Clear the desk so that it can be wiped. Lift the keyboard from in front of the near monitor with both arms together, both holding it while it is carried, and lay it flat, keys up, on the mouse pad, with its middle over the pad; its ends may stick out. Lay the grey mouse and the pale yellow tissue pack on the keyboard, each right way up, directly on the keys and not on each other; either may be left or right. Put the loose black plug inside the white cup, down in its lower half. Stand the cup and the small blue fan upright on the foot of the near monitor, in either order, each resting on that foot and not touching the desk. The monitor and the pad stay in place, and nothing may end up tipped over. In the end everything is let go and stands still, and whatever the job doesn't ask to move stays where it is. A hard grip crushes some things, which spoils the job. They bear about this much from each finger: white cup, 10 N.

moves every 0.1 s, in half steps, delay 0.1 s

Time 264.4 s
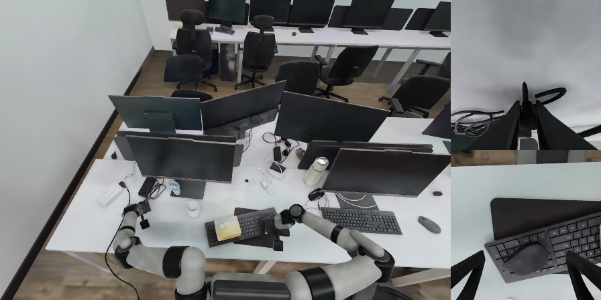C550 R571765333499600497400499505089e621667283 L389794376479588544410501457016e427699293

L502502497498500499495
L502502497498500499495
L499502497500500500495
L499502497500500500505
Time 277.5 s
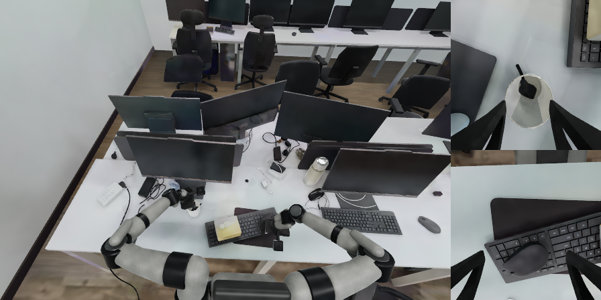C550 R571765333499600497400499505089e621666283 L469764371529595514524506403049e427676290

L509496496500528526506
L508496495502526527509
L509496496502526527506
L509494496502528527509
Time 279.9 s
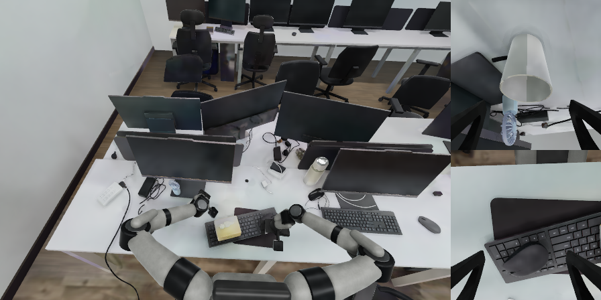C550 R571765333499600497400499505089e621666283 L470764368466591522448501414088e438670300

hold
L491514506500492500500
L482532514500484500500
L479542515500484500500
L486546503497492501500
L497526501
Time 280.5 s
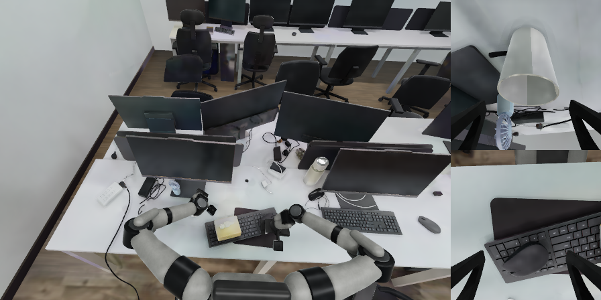C550 R571765333499600497400499505089e621666283 L467769370463591518455500411088e439674303

L499520506
L496520510
L493522507
L498516503
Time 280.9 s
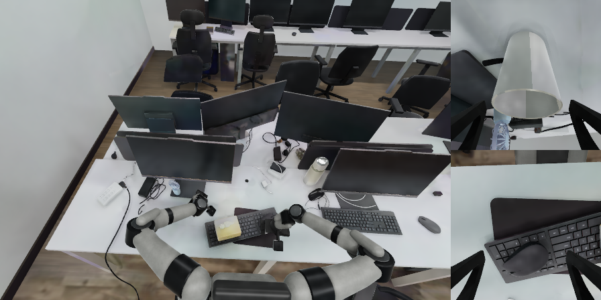C550 R571765333499600497400499505089e621666283 L466773371463591517456499410088e439676304

L499512506
L499512506
L497514505
L500514504
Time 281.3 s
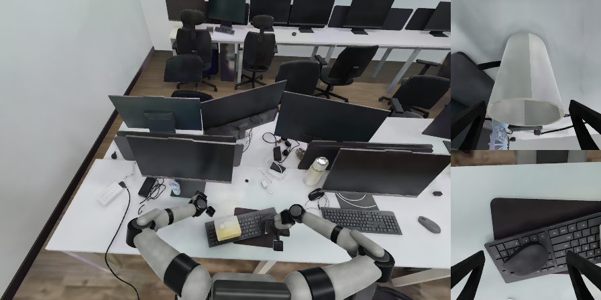C550 R571765333499600497400499505089e621666283 L465774371463591518456499410088e439677304

L500514507
L499514506
L500510504
L500506504503500499495
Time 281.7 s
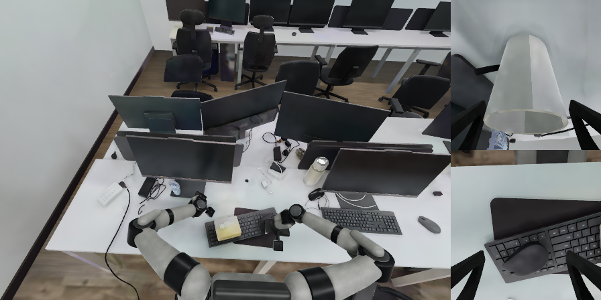C550 R571765333499600497400499505089e621666283 L465777371463591517456499410088e439679305

L501502506503500499495
L501502506503500499495
L501502506503500499495
L501502506503500499495
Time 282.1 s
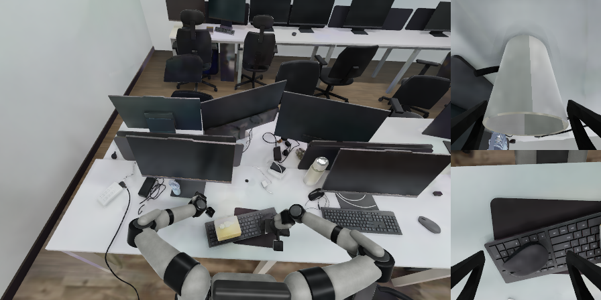C550 R571765333499600497400499505089e621666283 L465777371463591518456500410082e439679305

L501502503503500499495
L499500502500500500495
L500500500500500500495
L500500500500500500495
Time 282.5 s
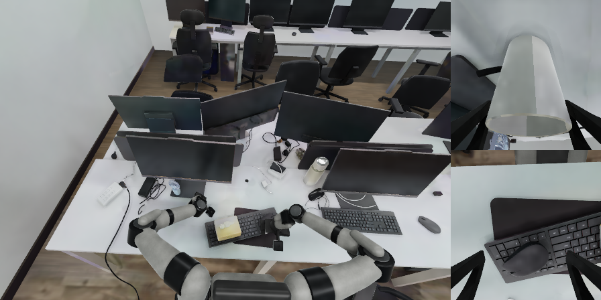C550 R571765333499600497400499505089e621666283 L465777372463591519456501410075e439679305

L501500498500500500495
L501500498500500500495
hold
hold
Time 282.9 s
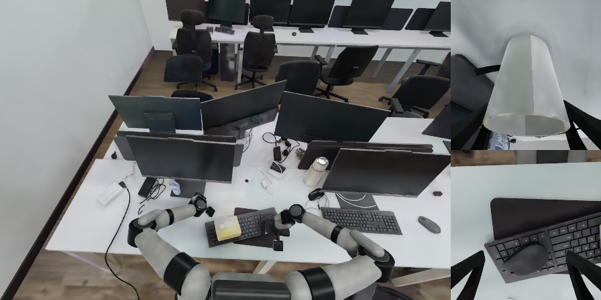C550 R571765333499600497400499505089e621666283 L465777372463591519456501410069e439679305

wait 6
L500500500500500500505
L500500500500500500505
hold
hold
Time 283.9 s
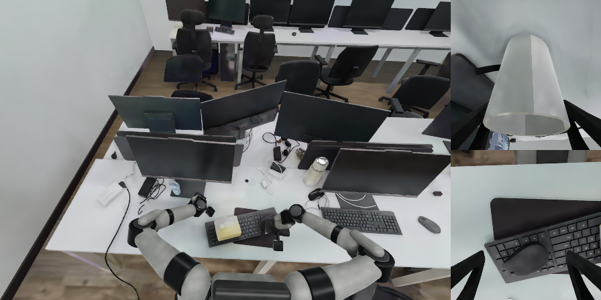C550 R571765333499600497400499505089e621666283 L465777372463591519456501410073e439679305

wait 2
L500500500498502499495
L500500500500502500495
L500502500500500500495
hold
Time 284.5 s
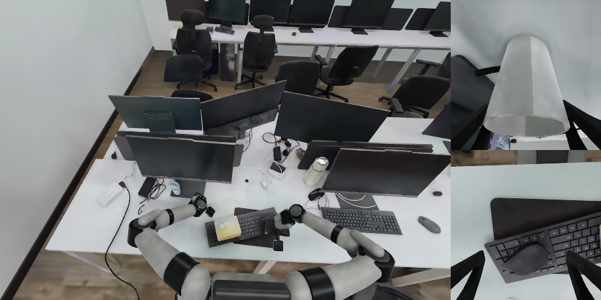C550 R571765333499600497400499505089e621666283 L465777372463591519456501410069e439679305

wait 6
L501480503
L501460506
L504462512500512500500
L500472519500524500500
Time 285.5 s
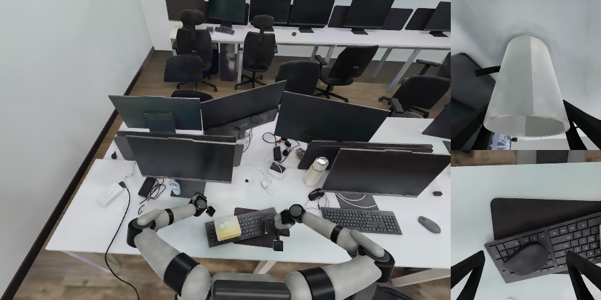C550 R571765333499600497400499505089e621666283 L466773373464591520453501412069e439677304

L497490524500532500500
L494494532500536500500
L489492540502536501500
L493488542503538502500
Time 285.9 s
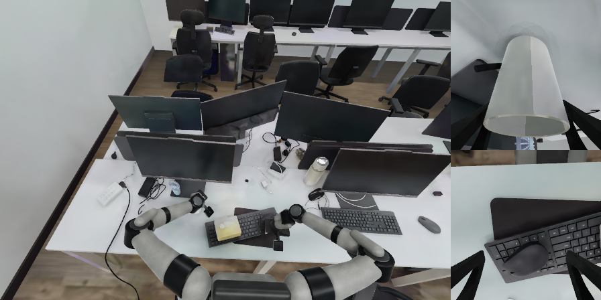C550 R571765333499600497400499505089e621666283 L467773377471592527432500427069e438675303

L495490542502538501500
L497492538502538501500
L496492540502536501500
L503494537502538501500
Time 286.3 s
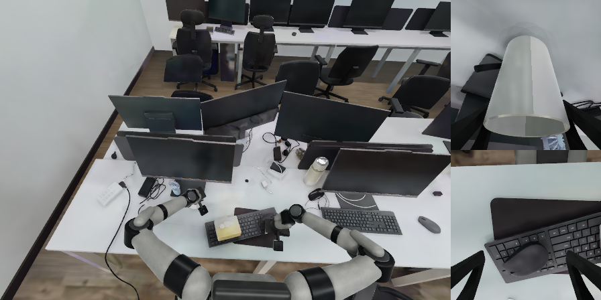C550 R571765333499600497400499505089e621666283 L465773384478592534415500447069e439675304

L504492540503538499500
L503496537501538498500
L502496534500536500500
L504498531500534500500
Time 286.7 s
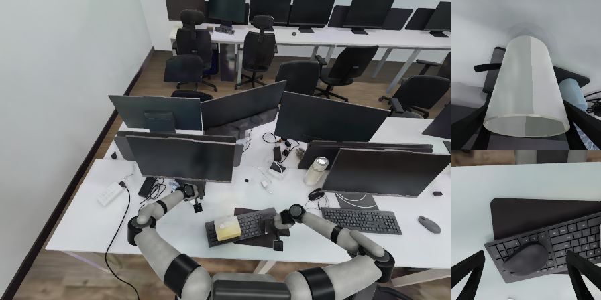C550 R571765333499600497400499505089e621666283 L465772391487591539405500469069e440676306

L507502523500526500500
L506502520500516500500
L506504520500508500500
L506506525
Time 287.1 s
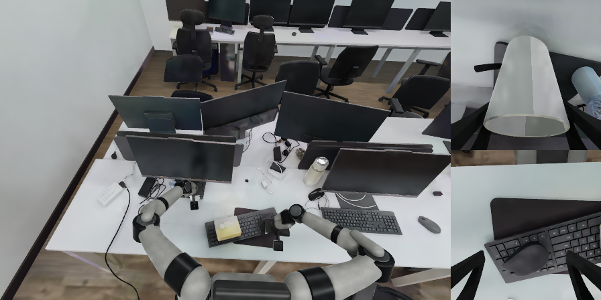C550 R571765333499600497400499505089e621666283 L465772396494591541401500484069e443678309

L505508522
L505508519
L505506515
L504502512
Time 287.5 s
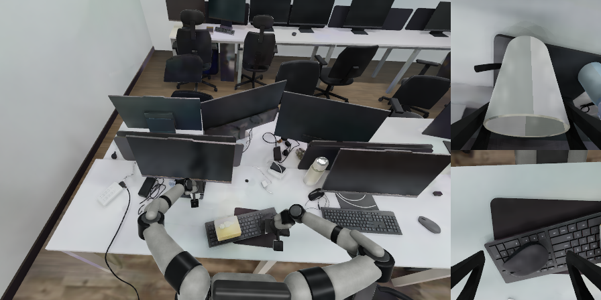C550 R571765333499600497400499505089e621666283 L466774400494591541401500485069e446680311

L504502509
L503502511
L503500511
L504500512
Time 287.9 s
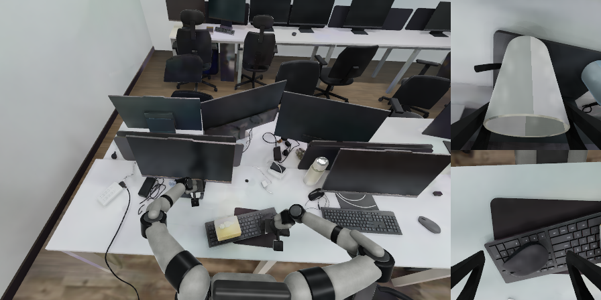C550 R571765333499600497400499505089e621666283 L466775401494591541401500485069e447682313

L504500512
L502500508
hold
hold
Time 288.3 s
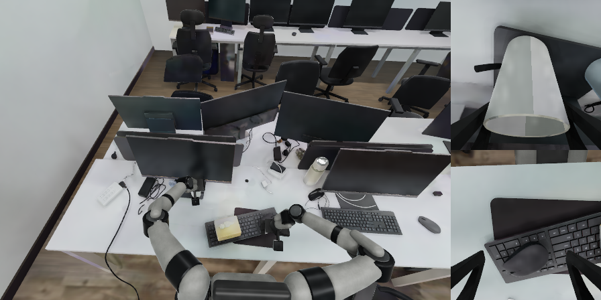C550 R571765333499600497400499505089e621666283 L466775402494591541401500485069e448682314

L501496503
L501496503
hold
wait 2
L500500500500500500521
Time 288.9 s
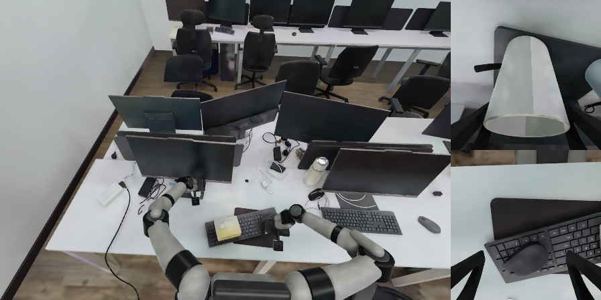C550 R571765333499600497400499505089e621666283 L466775403494591541401500485069e449682314

L500500500500500500521
L500500500500500500514
hold
hold
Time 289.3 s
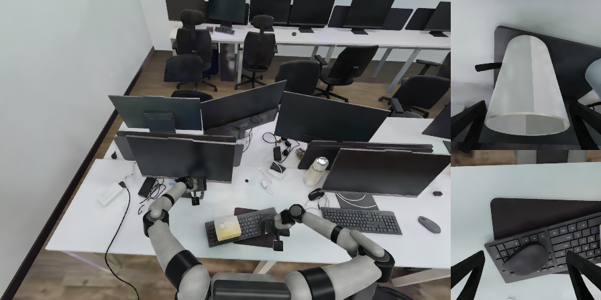C550 R571765333499600497400499505089e621666283 L466775403494591541401500485088e448681313

hold
L500482493
L501466487
L504448482
L494444480
L493444470
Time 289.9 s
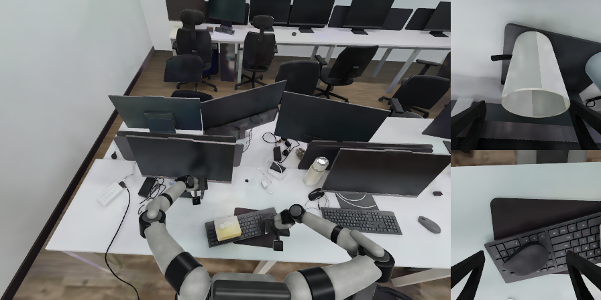C550 R571765333499600497400499505089e621666283 L469768401495591541401501486088e446678311

L494446464
L493444446
L489442434
L487460457
